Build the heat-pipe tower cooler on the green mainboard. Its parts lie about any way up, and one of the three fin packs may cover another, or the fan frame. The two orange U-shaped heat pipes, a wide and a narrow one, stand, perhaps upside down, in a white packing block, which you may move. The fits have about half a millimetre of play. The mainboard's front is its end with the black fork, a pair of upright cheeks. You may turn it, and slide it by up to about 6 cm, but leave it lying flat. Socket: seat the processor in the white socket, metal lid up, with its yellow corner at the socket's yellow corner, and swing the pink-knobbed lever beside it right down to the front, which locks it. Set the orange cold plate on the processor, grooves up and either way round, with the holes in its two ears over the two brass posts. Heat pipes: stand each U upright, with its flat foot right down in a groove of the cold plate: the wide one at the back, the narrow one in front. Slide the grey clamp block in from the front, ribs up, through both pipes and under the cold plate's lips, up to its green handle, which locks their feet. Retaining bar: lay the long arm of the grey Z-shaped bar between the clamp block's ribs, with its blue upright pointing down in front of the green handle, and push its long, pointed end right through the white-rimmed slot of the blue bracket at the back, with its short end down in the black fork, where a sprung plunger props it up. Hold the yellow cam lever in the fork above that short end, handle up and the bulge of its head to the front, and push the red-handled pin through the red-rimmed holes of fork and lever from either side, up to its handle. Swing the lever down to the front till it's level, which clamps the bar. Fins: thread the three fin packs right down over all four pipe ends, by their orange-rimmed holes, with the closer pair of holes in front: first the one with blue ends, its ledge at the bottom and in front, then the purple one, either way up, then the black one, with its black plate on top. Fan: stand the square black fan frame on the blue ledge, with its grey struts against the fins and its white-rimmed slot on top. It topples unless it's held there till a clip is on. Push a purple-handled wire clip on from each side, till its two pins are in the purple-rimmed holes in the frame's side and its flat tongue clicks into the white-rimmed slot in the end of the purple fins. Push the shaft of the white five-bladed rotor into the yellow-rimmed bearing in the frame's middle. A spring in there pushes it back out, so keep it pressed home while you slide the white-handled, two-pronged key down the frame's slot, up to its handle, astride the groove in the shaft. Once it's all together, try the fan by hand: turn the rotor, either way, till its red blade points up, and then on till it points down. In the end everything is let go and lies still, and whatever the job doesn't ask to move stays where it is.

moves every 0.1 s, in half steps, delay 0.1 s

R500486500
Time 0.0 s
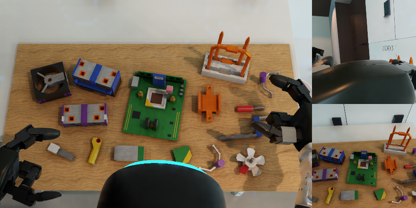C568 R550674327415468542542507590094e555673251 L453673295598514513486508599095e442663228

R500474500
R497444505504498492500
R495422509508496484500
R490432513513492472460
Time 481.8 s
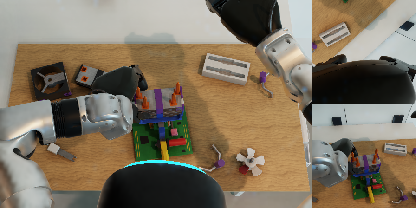C568 R529652355478589541425458552056e567628284 L491686332546589504488502599053e445638298

L492486499500500500506
L486474498500500500506
L486466498498500501505
L483462498500502500505
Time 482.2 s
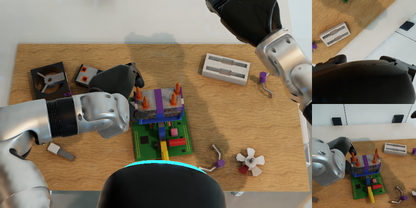C568 R529652355478589541425458552056e567628284 L489683332546589505487501599055e443636297

L483464498
L489476496
L498488497
L502496499
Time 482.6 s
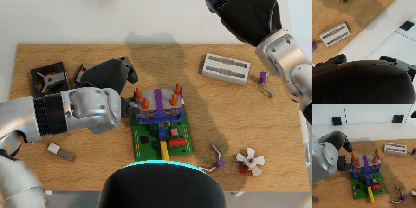C568 R529652355478589541425458552056e567628284 L487679332546589504489501599055e441633297

L498496501
L498494501
L498494501
hold
hold
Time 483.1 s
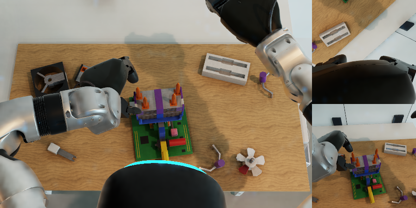C568 R529652355478589541425458552056e567628284 L487678332546589504488501599055e441633296

hold
L497488500
L493476501
L468466505499502508500
L446464510501506517500
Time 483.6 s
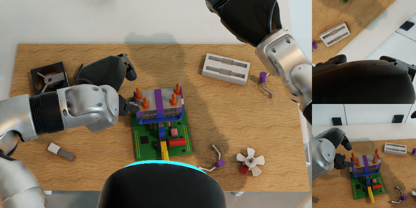C568 R529652355478589541425458552056e567628284 L485674332545589504488502599055e439629295

L437466514503508523500
L434488520502512529520
L429504526502514534520
L445510524502512529516
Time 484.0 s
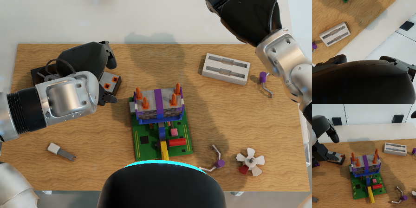C568 R529652355478589541425458552056e567628284 L474670335532595503495499600064e436623293

L450522530502512532511
L449536538503512536508
L448540547507514543506
L457540545507516543505
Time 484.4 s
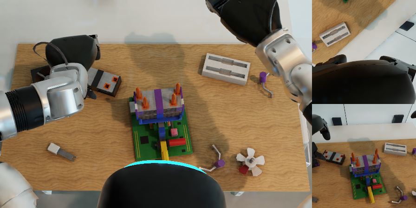C568 R529652355478589541425458552056e567628284 L466674341513599503503497600070e437622294

L464536542506516546505
L468534541506516546505
L483538537508516545505
L492542532509514544500
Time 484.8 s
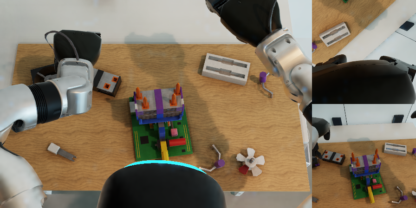C568 R529652355478589541425458552056e567628284 L463681347488599505516497599071e444626298

L507552525511512545500
L510554522511510545500
L504536517511506532500
L495526517511504527500
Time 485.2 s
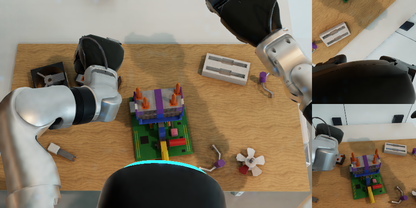C568 R529652355478589541425458552056e567628284 L469691349468594510525498597071e455633302

L497528512509504524500
L506530511507506522500
L499522511509504521500
L496516511507502518500
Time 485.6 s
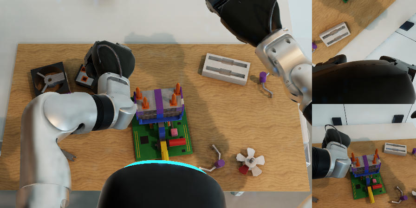C568 R529652355478589541425458552056e567628284 L471697350459590514528498596071e461638303

L496512511505502516500
L490510510504502512500
L488512507505502509500
L487512506503502507500
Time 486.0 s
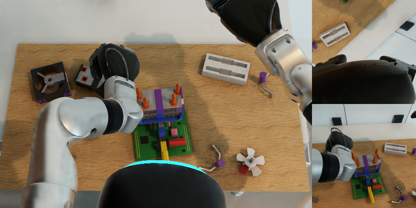C568 R529652355478589541425458552056e567628284 L471699351455588515528498596071e464642302

L491512507503502507500
L489510509503504507500
L491506507503504507500
L492500506502502506500
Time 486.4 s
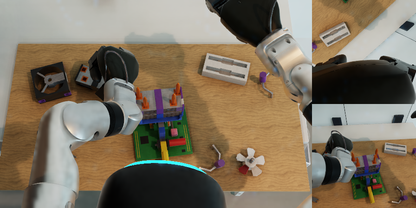C568 R529652355478589541425458552056e567628284 L471702351454588515529498596071e465644302

L492498506504502505500
L494498505504502505500
L494498505502502506500
L494498505502502506500
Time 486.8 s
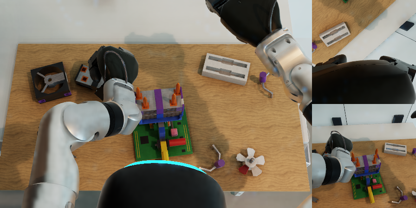C568 R529652355478589541425458552056e567628284 L471702351454588516529498596071e465644302

L494498502
hold
hold
hold
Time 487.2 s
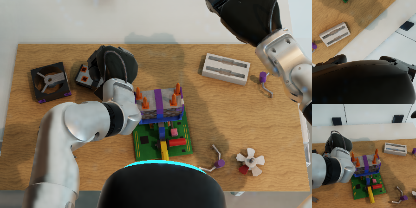C568 R529652355478589541425458552056e567628284 L470701351453586516530498596071e465644302

hold
hold
L498506501
L494512502
L491514505
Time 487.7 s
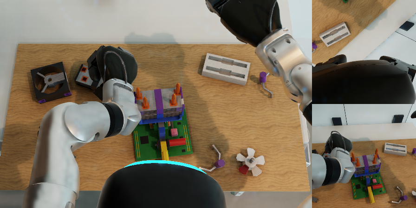C568 R529652355478589541425458552056e567628284 L469702351452586517530498596071e465645301

L491516505
L493516503
L493516503
L493514503
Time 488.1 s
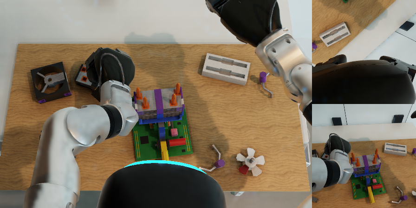C568 R529652355478589541425458552056e567628284 L468705352452586517530498596071e465647300

L493514503
L493510503
L493510503
L494512502
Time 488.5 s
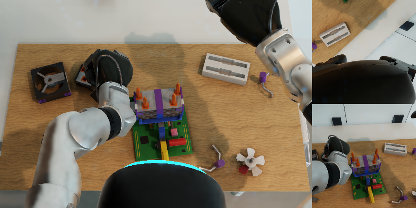C568 R529652355478589541425458552056e567628284 L467707352452586517530498596071e466649299

L494512502
L496506501500500500460
L497502502500500500460
L498502501500502500460
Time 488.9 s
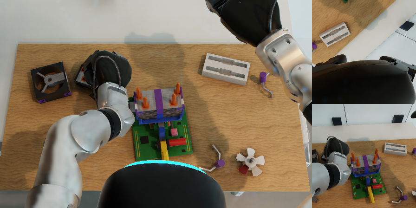C568 R529652355478589541425458552056e567628284 L466708353453586517530498595050e466651299

L497500500500500500460
L499502498500500500462
L496502498500500500462
L497502500500500500462
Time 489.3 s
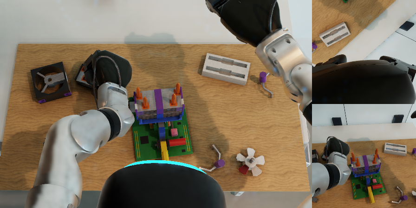C568 R529652355478589541425458552056e567628284 L466708353453586518530497595043e466650299

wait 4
L499488498
L499474498
L505442496498502488490
L509414495500506477490
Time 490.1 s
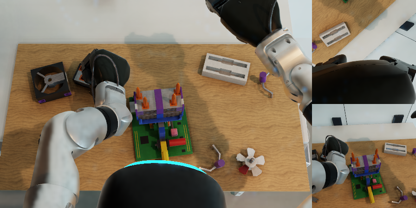C568 R529652355478589541425458552056e567628284 L465704353453587518531497595043e461645300

L520416487500512464490
L533434481496518457490
L537446483498518453490
L537444488500518452490
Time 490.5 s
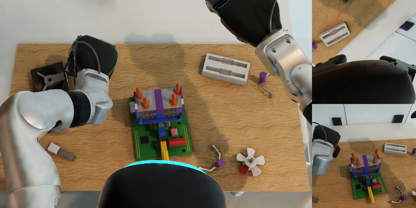C568 R529652355478589541425458552056e567628284 L463690351473594519533491594043e450632301

L537442491503518452490
L538438493501520450490
L538436493503520449490
L536436494504520451490
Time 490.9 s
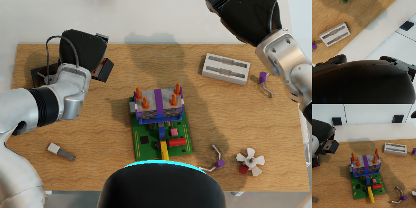C568 R529652355478589541425458552056e567628284 L464683350496598519536484592043e441626296

L535436493504518451490
L536434494504518451490
L538436493504518451490
L538440490504520451490e472506471
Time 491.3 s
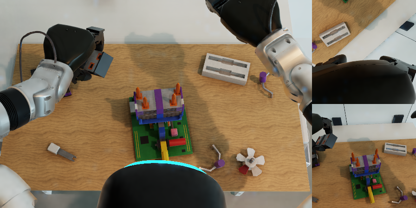C568 R529652355478589541425458552056e567628284 L467673347526595518537472589043e433623290

L536446487504518451490e476512473
L536446487507516451490
L540442489510518451490
L536446487508516450490
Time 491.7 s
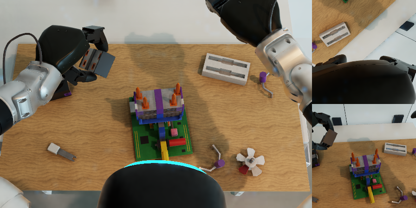C568 R529652355478589541425458552056e567628284 L470668344551585514536464586043e429625286

L532450485507514448490
L530452483506514449490
L532452482507514448490
L532452482508514450490
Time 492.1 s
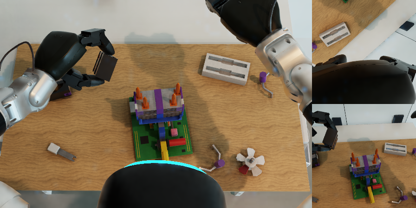C568 R529652355478589541425458552056e567628284 L473665340572568510532455583043e428628284

L533454481507512448490
L535456480507514448490
L535456477507514448490
L534454475507512448490
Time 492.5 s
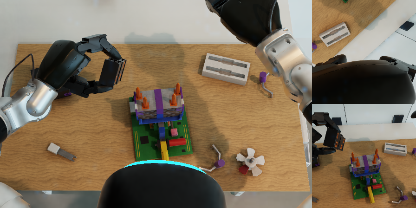C568 R529652355478589541425458552056e567628284 L478662335588547503525447581043e428632284

L535452470507512448490
L538452467506512449490
L543450458506512449490
L550450447507512451490
